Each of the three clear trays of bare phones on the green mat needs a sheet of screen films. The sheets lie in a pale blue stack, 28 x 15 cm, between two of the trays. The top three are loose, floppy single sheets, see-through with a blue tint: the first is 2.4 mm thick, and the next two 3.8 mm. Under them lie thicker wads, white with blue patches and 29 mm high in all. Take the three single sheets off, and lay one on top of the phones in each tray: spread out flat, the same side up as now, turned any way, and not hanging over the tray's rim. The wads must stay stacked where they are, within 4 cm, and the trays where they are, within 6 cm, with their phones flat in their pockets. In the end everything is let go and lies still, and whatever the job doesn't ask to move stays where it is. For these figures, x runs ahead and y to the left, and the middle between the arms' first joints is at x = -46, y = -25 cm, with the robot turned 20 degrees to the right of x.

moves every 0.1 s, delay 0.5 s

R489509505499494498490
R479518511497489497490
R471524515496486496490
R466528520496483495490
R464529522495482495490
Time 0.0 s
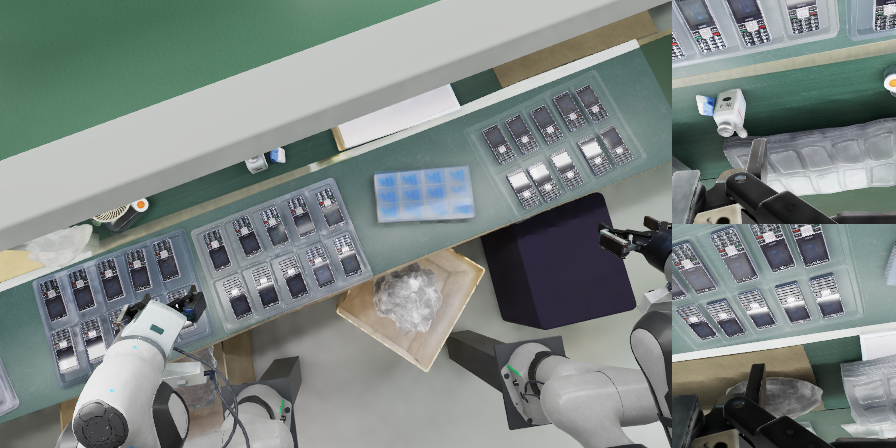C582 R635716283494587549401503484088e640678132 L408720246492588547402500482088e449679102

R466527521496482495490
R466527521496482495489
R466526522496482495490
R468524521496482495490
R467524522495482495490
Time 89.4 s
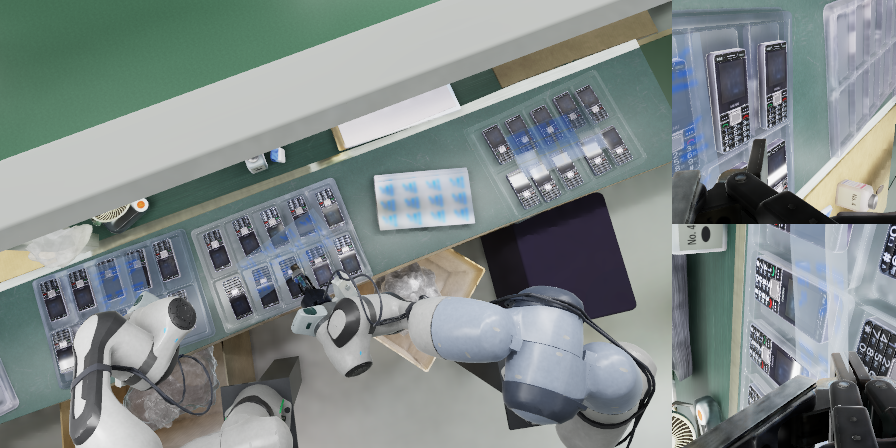C582 R462799261454559567535581453003e575681223 L345768210422556472447417481088e434652148

R500508498
R501508498
R501506499
R500503500
hold
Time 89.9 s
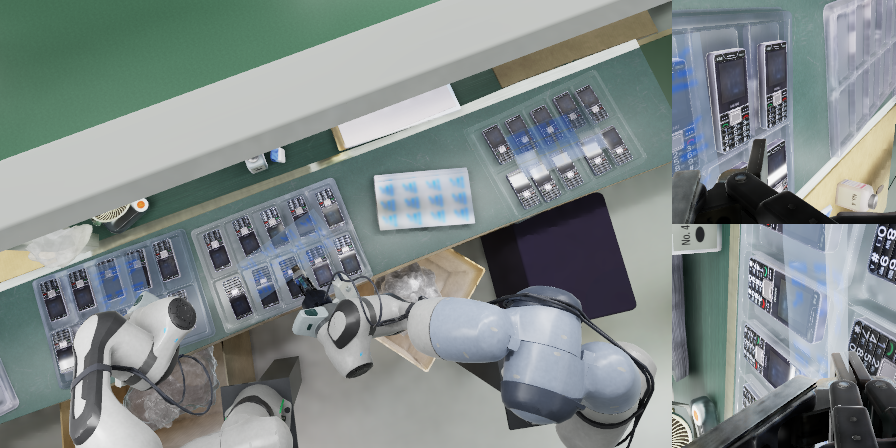C582 R462800261454558567534581453003e575682223 L345768210422556472447417481088e434652148

R499498501
R499498501
R499498501
R499498501
R499498501
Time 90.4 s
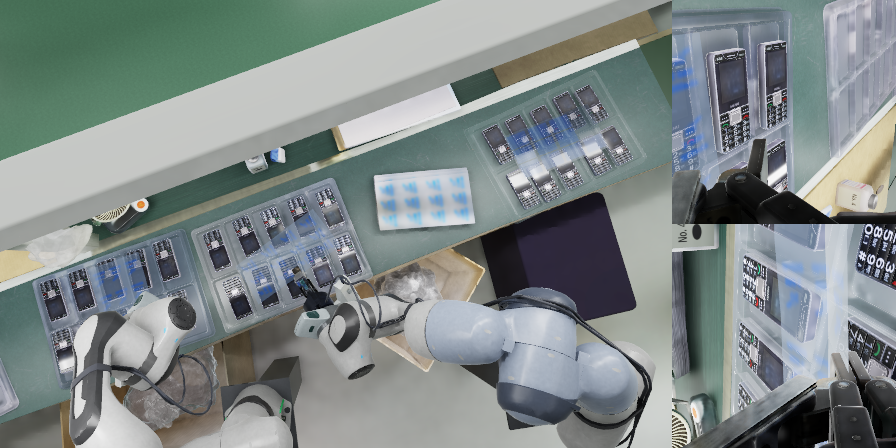C582 R462802260453557567534582454003e573683222 L345768210422556472447417481088e434652148

R499498501
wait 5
R501500499500500499514
R501500499500500499513
R504499495500500499524
R506498492500500499513
R512494483500500499511
R518491476
R524481468500501500507
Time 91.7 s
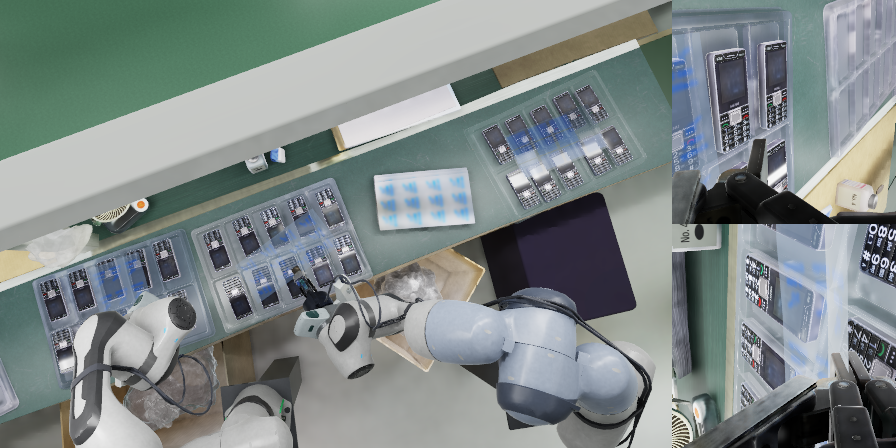C582 R462802260453556568534583455014e573683222 L345768210422556472447417481088e434652148

R529472465500501500507
R531457466500502500528
R532446469500503499522
R530438476501503499540
R527436481502502498535
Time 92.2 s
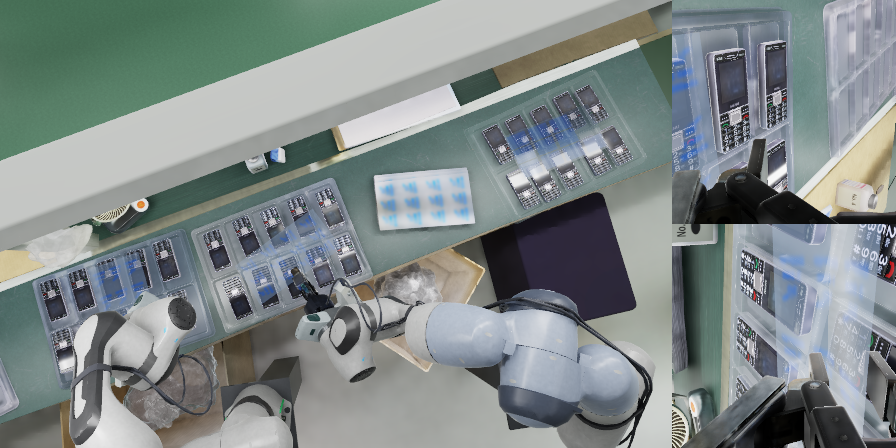C582 R463801256452557566535582455028e575680220 L345768210422556472447417481088e434652148

R522455487501501498522
R517475492500500497510
R514493495500500496500
R511504497499500496500
R508507497499500496500
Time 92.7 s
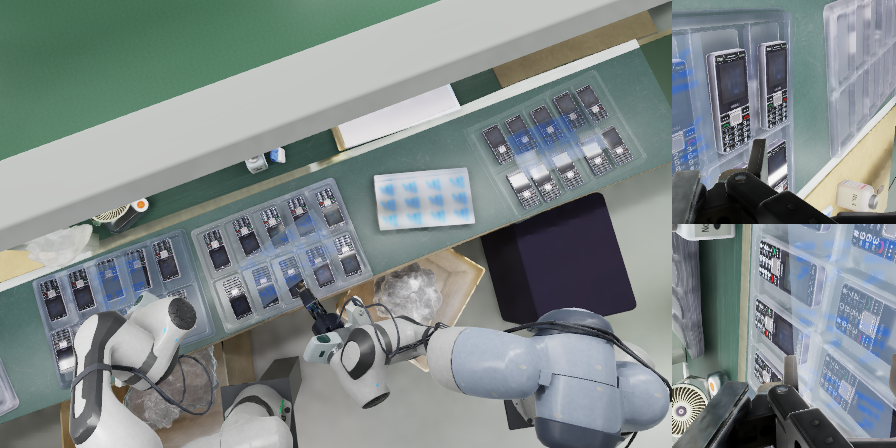C582 R469784246452556567532583454067e583669213 L345768210422556472447417481088e434652149

R506505498499500496500
R505503498499500497500
R502501499
hold
hold
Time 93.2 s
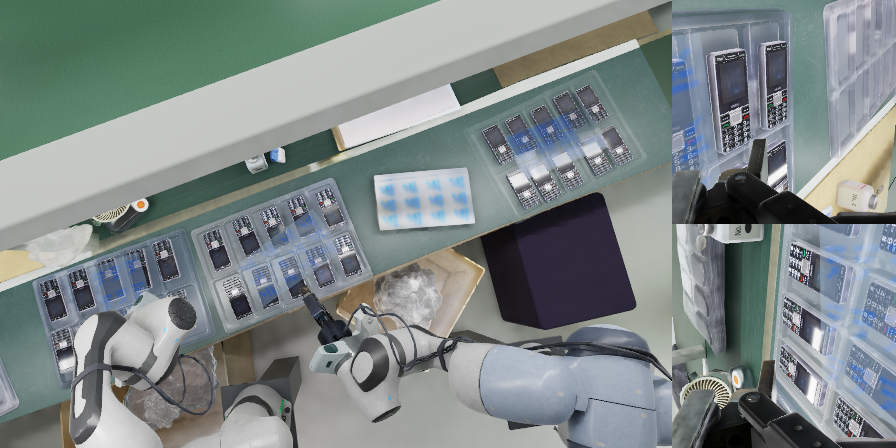C582 R472777244451555568532584455078e590664208 L345768210422556472447417481088e434652149

hold
hold
hold
hold
hold
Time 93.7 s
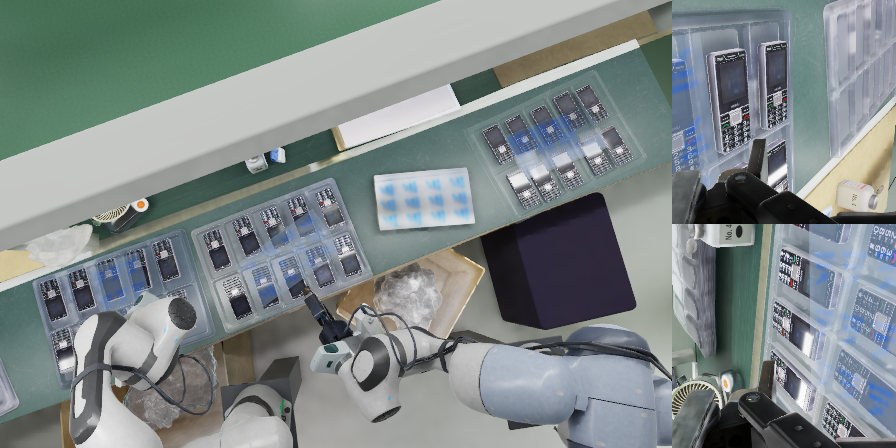C582 R473778244453557568534582454078e590664209 L345768210422556472447417481088e434652149

hold
hold
hold
hold
hold
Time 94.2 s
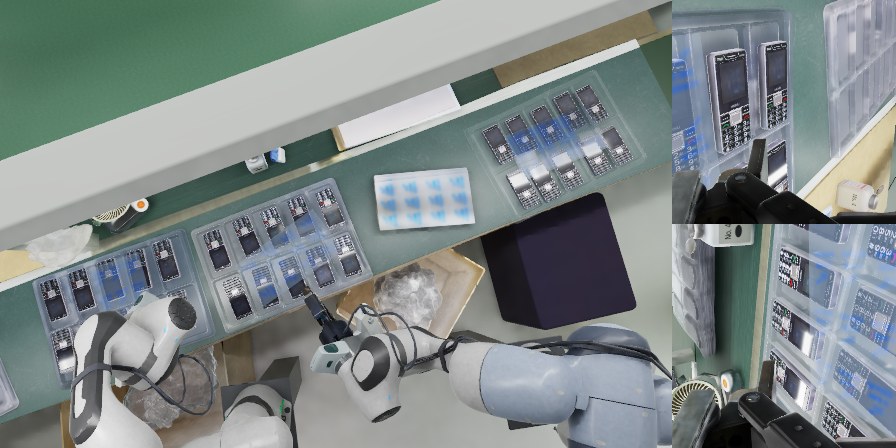C582 R473778244453557567534582454078e590664209 L345768210422556472447417481088e434652149

hold
hold
hold
hold
hold
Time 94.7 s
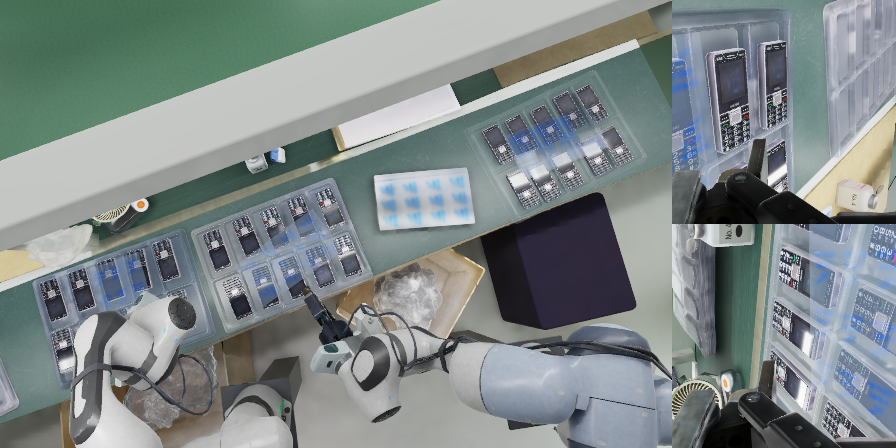C582 R473778244453557567534582454078e590664209 L345768210422556472447417481088e434652149

done
